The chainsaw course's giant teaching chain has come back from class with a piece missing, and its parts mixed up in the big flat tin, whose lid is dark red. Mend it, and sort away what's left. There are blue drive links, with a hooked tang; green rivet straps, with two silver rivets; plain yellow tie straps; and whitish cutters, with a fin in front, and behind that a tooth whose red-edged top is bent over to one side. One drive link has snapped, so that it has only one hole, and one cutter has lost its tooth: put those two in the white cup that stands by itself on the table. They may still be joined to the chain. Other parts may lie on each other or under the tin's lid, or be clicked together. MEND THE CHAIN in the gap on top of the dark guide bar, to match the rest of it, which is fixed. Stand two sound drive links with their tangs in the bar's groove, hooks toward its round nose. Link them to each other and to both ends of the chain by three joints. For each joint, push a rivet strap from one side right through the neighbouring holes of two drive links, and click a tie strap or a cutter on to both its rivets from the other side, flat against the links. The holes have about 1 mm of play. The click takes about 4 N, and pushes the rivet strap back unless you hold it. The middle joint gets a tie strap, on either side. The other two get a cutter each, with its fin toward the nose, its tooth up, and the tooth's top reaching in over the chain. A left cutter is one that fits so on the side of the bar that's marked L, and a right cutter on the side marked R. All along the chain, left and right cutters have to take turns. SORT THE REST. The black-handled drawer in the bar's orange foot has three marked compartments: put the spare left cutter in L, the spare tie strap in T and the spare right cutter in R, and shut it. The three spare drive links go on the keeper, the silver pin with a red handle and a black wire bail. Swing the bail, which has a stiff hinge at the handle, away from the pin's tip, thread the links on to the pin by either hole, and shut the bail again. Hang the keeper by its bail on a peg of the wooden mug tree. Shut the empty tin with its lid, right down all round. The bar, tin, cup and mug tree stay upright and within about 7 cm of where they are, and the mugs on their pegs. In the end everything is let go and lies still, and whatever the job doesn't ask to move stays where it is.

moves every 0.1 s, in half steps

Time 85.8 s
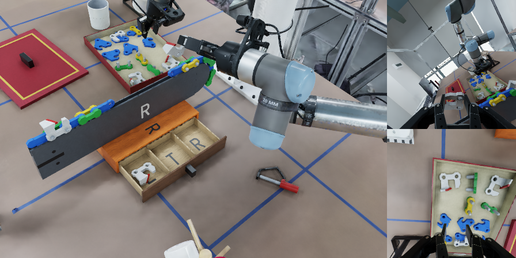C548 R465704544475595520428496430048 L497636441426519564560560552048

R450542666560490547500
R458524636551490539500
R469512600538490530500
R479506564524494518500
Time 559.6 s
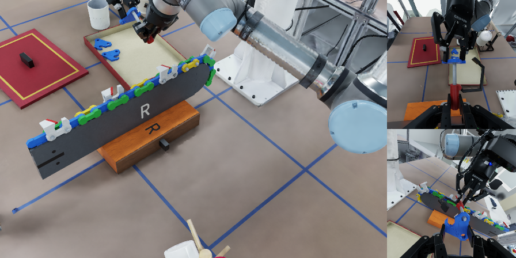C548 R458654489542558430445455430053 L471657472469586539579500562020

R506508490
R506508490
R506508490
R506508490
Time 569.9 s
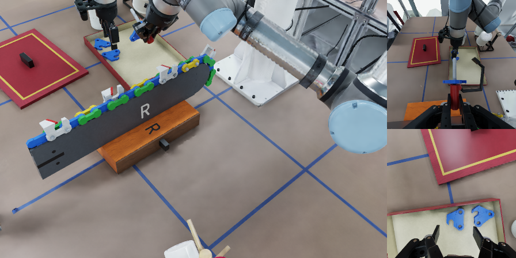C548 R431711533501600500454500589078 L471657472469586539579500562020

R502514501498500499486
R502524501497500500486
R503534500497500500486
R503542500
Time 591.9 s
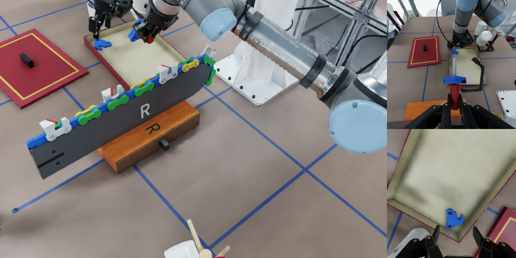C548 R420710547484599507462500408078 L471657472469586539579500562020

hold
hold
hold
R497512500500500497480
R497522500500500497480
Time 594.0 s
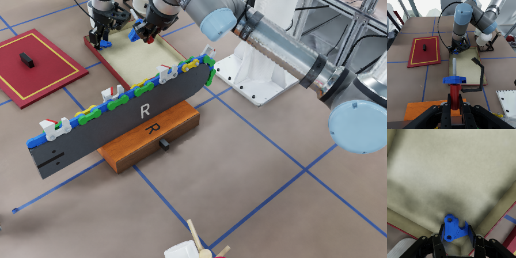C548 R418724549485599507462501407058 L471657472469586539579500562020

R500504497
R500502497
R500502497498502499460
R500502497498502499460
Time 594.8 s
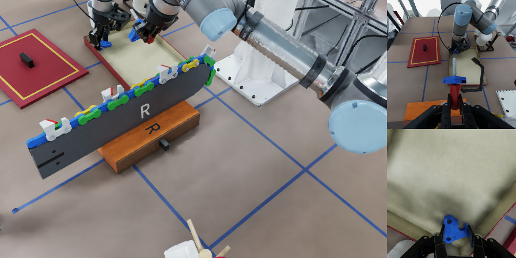C548 R418724548485599507462500408053 L471657472469586539579500562020

R499498502500500500460
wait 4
R503488500
R504474498
R507462495
R508452497
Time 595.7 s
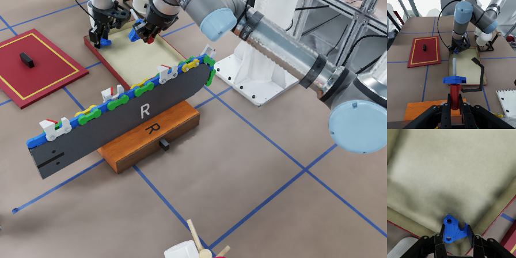C548 R418721548485599507462500408053 L471657472469586539579500562020

R510448495
R508446497
R508444497
R508444497
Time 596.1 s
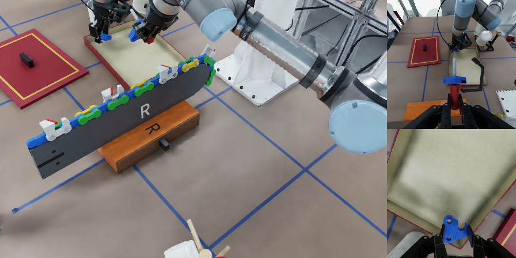C548 R419716548485599507462500408053 L471657472469586539579500562020

R518434476491508492490
R527422457482518481490
R537412439473526474490
R542404428467532468490
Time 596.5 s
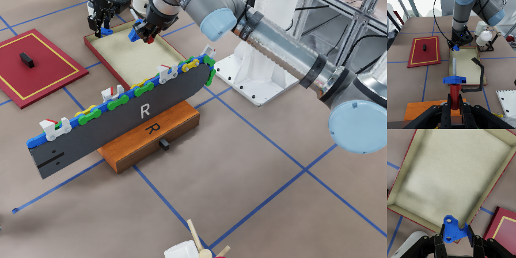C548 R422706544491600501456497410053 L471657472469586539579500562020

R546398420465534464490
R547396419463534463490
R548394417465534461490
R548394414465534458490
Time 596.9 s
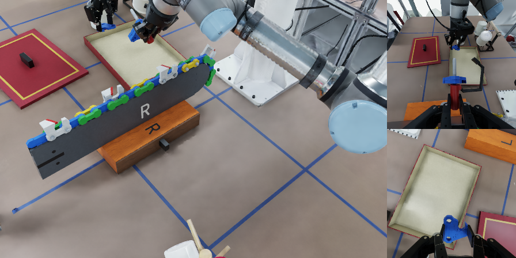C548 R427695535504599489444493417053 L471657472469586539579500562020

R548392414467534455490
R548392414468534454490
R547394416471534454490
R545394418473532452490
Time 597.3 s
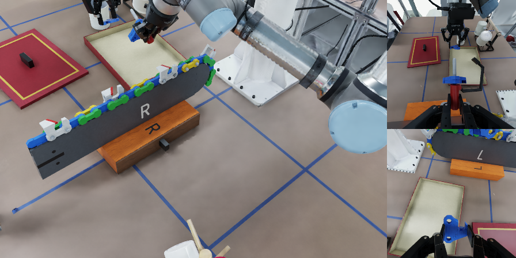C548 R433682525519594473432493427053 L471657472469586539579500562020

R547394419474532451490
R547394419475530449490
R547394419477530448490
R547394419478528446490
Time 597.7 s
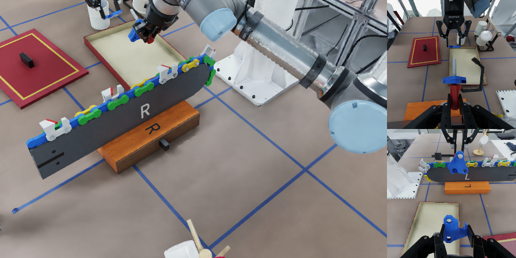C548 R439668514535584458421502439053 L471657472469586539579500562020

R546396420479528448490
R546396420481526446490
R548400417481524446490
R551404414481524446490
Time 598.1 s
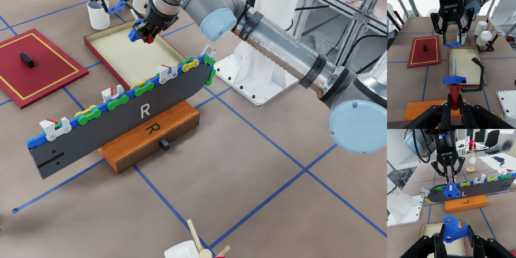C548 R445655504546570446416515448053 L471657472469586539579500562020

R542430430486518458490
R532456448491512471490
R520478465496506483490
R514494478498502490490
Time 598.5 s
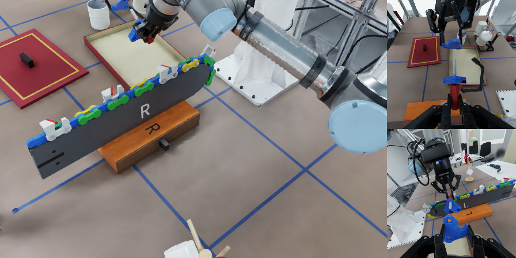C548 R449649497552561440416524452053 L471657472469586539579500562020

R512500484
R509504487
R509504489
R508506491
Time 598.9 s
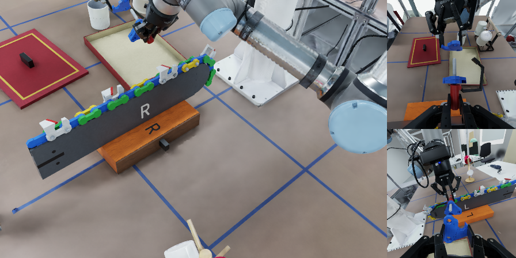C548 R450648495553560440416526452053 L471657472469586539579500562020

R507506492
R505506491
R505506491
R505506491
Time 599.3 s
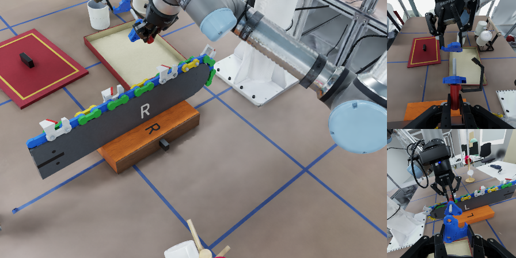C548 R451649495553560440416526452053 L471657472469586539579500562020

R505506491
R505506491
R505506491
R505506491
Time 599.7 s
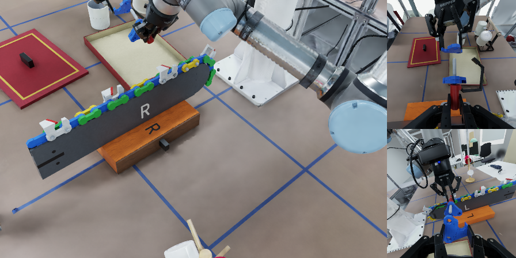C548 R451649494553560440416526452053 L471657472469586539579500562020

R507506492
R505504494
R504504495
R503502497
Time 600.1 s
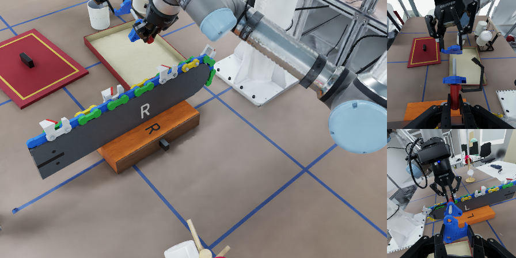C548 R452650493553560440416526452053 L471657472469586539579500562020

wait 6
R502502494
R506502487
R509504481
R511504478
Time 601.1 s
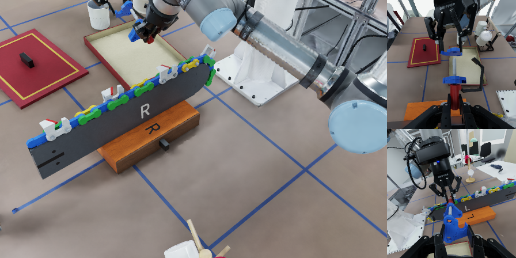C548 R452650492553560440416526452053 L471657472469586539579500562020

R511506478
R511506481
R512506484
R509506487
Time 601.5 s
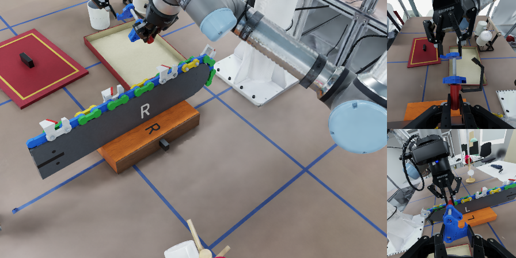C548 R454651489553560440416526452053 L471657472469586539579500562020

R508506488
R509506489
R509506489
R509506489
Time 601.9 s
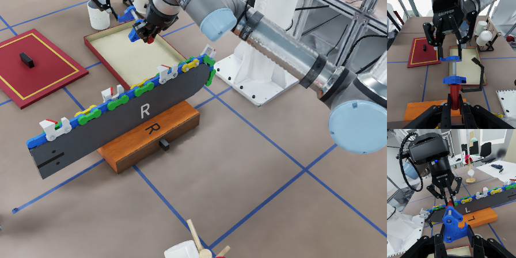C548 R455652488553560440416526452053 L471657472469586539579500562020

R509506489
R509508489
R508506491
R506506490
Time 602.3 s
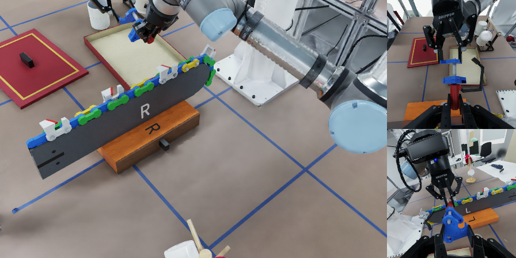C548 R456652487553560440416526452053 L471657472469586539579500562020

R505506491
R505506491
R507504492
R505504494
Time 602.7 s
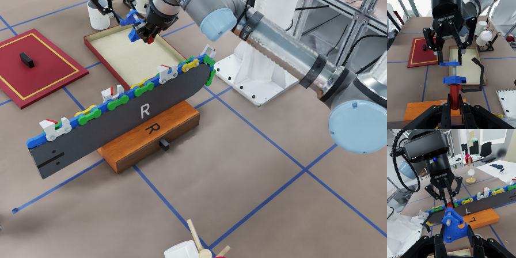C548 R457653486553560440416526452053 L471657472469586539579500562020

R505504494
R504504495
R504504495
R504502495
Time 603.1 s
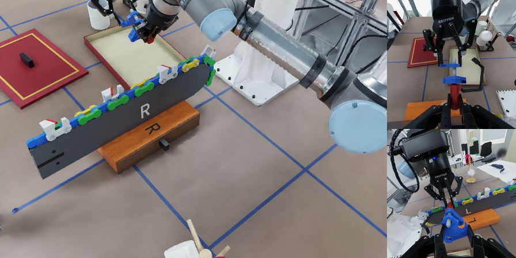C548 R457654485553560440416526452053 L471657472469586539579500562020

R504502495
R505502494
R505504494
R505504494
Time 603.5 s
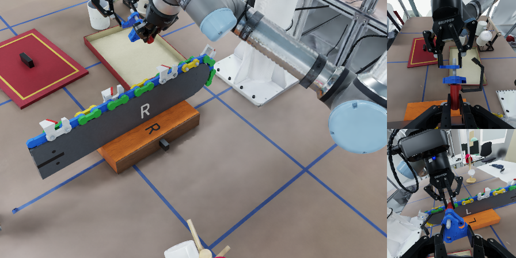C548 R458654484553560440416526452053 L471657472469586539579500562020

R505504494
R504502495
hold
hold
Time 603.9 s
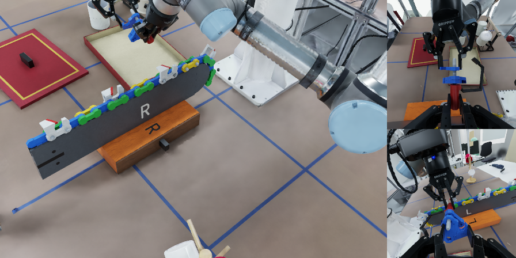C548 R458654484553560440416526452053 L471657472469586539579500562020

hold
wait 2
R500500500500502500514
R500500500500502500509
R492494509500502500509
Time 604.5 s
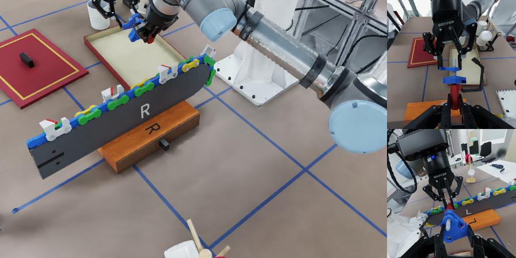C548 R458654483553560440416526452053 L471657472469586539579500562020

R487488518500500500509
R482484524500500500509
R477480530
R475478531
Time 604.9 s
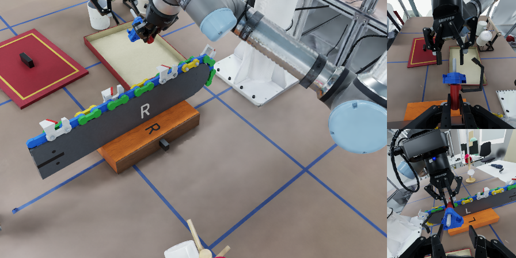C548 R457653486553560440416526453062 L471657472469586539579500562020

R475478531
R474476533
R474476533
R474476533
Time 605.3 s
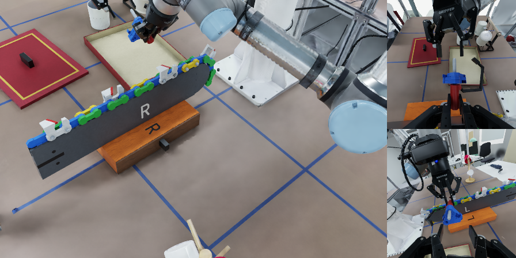C548 R454651490553560440416526453062 L471657472469586539579500562020

R491478529492502506526
R506480524485504511526
R518482519480506514526
R528486514477506517526
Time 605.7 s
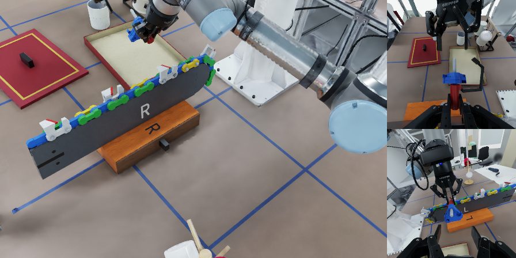C548 R453648493550559436414521453079 L471657472469586539579500562020

R531488511476506516515
R531488511476506516500
R529490509480506514500
R526488510480504514500
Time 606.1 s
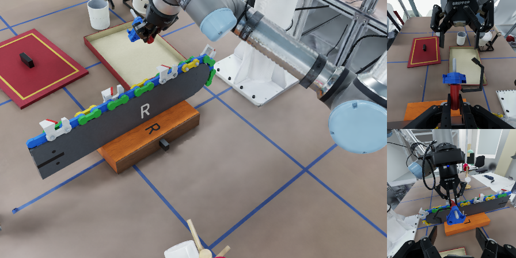C548 R457647494544555429412511453087 L471657472469586539579500562020

R525490508482504511500
R523490507482504511500
R520492507485504511500
R519492506486504509500
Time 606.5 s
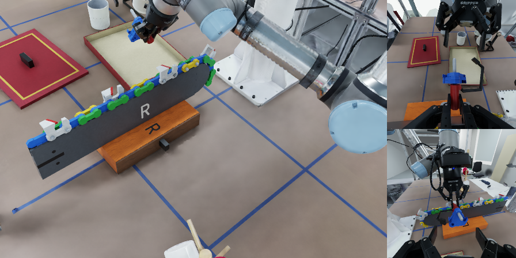C548 R460646495540552425411503455087 L471657472469586539579500562020

R516492506488502508500
R514494505489502506500
R513494503489502506500
R512494505490502505500
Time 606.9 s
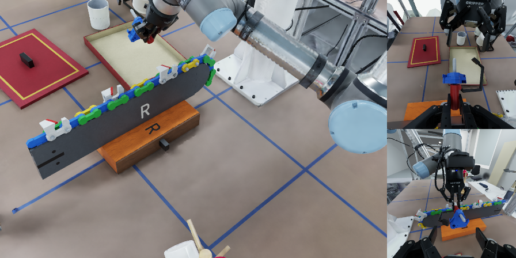C548 R462646495538550422410498456087 L471657472469586539579500562020

R510494504492502506500
R510494504493502505500
R510494504493500505500
R510496504493500505500
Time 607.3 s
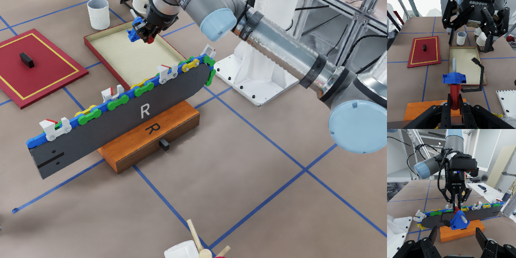C548 R463645496536548420410495456087 L471657472469586539579500562020

R509496502493500505500
R509496502493502505500
R507496504495502503500
R507496504495502503500
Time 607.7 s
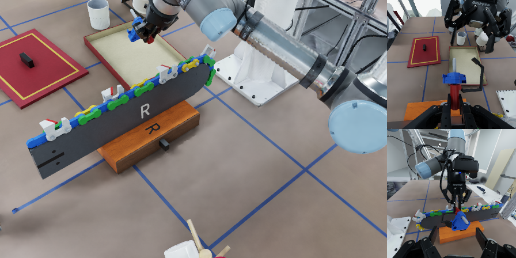C548 R464645496535547419410492457087 L471657472469586539579500562020

R507496504495500503500
R507496504495500503500
R509496502493500505500
R509496502493502505500
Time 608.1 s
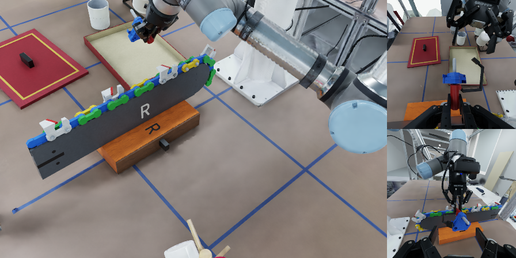C548 R465645496534546418410490458087 L471657472469586539579500562020

R507496501495502503500
R504496501
R503496503
hold
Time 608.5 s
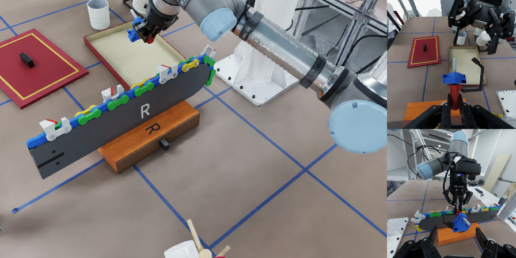C548 R465644496532545416410488459087 L471657472469586539579500562020

hold
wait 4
R502506489
R506512478498500499500
R507514477
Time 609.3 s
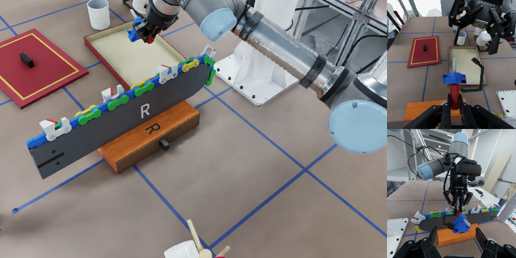C548 R466644496533544416410488459087 L471657472469586539579500562020

R509520471
R512520468
R508518473
R511518469
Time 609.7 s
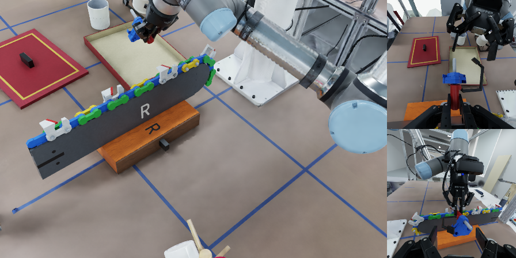C548 R467646492533543416410488459087 L471657472469586539579500562020

R509520468
R509518471
R509518471
R509518471
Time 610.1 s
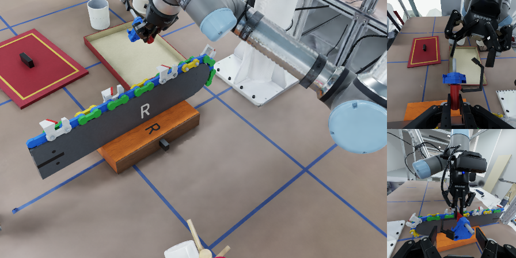C548 R468648489533543416410488459087 L471657472469586539579500562020

R509518471
R507514477
R503510487500500500491
R501506496500500500491
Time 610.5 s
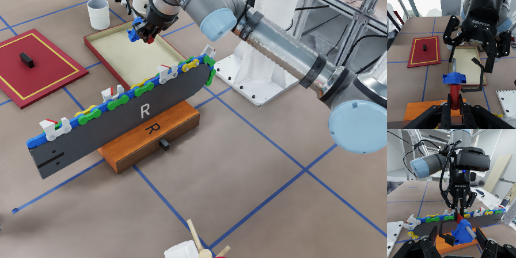C548 R469649486533543416410488459087 L471657472469586539579500562020

R496502502503492497485
R493498508505484494485
R489496509508476491484
R488494511511470488487
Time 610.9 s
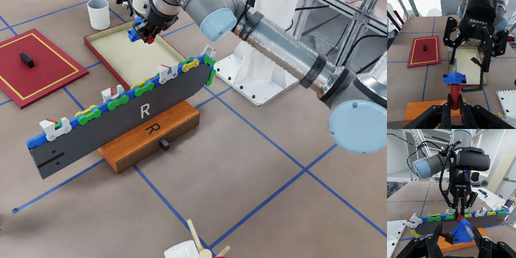C548 R469649487538544419412491454074 L471657471469587539579500562020

R491496508508476491491
R489496506508476491487
R489496506508476491490
R489496504508478491493
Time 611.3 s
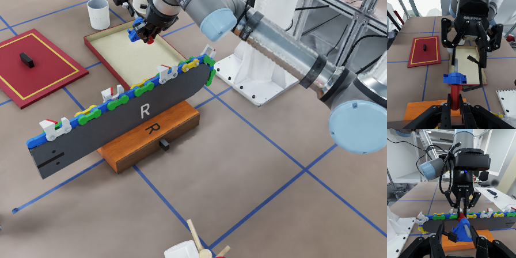C548 R468648488548544424417495445066 L471658471469587539578500562021

R486496504508478491488
R487496502508478491490
R486498501508480491494
R489498501507480492494
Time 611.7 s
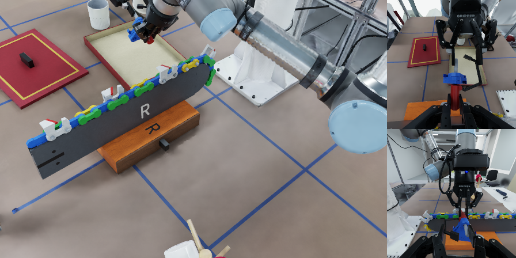C548 R467648489557545431423501436056 L471657471469586539579500562021

R489498501507482492491
R490498499505482494493
R490498499505484494494
R490498499505484494494
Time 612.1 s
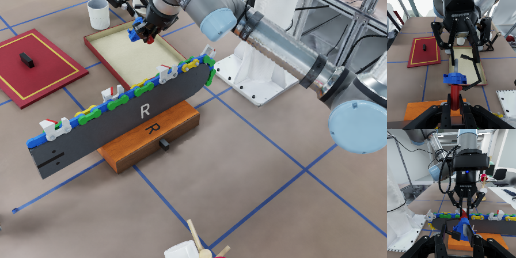C548 R466647489564544437428505431050 L471657472469586539579500562021

R490498499505484494500
R491500498505488494500
R491500498505488494494
R491500498505486494494
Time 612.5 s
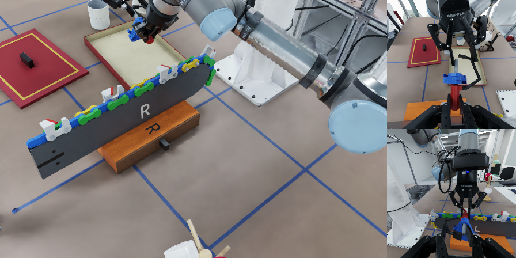C548 R465647489569544442433508426048 L471657472469586539579500562021

R491500498505484494494
R491498498505482494490
R491498498507482492500
R493498496505486494500
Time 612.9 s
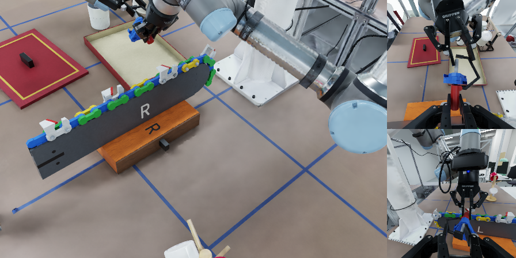C548 R464647489574543448438511422042 L471657472469586539579500562021

R494498498504490495500
R495500496
R497500497503498500461
R497500497502500501462
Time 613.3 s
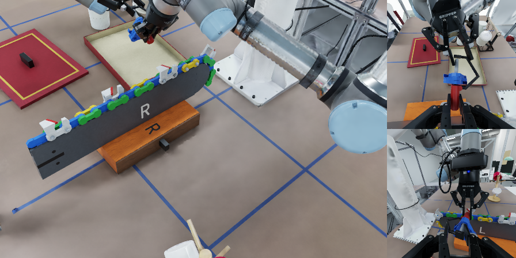C548 R464647489576542451441513420039 L471657472469586539579500562021

R497500497500500500462
hold
R500500497500500500463
R500500497500500500463
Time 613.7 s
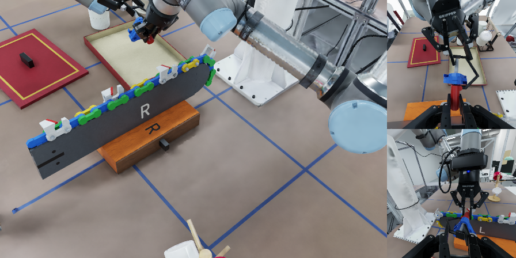C548 R464647489576543451441513420037 L471657472469586539579500562021

R500500497500500500463
hold
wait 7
R500500497500500500516
R500500497500502500516
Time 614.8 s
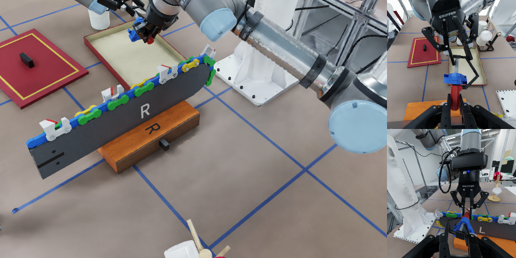C548 R464647489576543451441513420037 L471657472469586539579500562021

R490494502500502500516
R481490510500502500516
R481488510500502500516
R476486516
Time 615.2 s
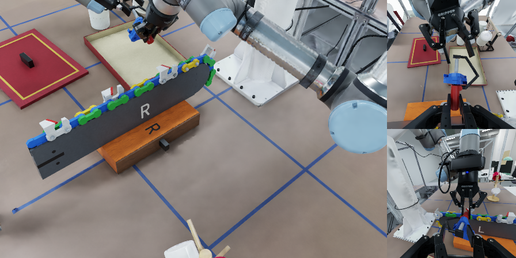C548 R462646489576543451441513420053 L471657472469586539579500562021

R474486517
R474486517
R474486517
R474488517
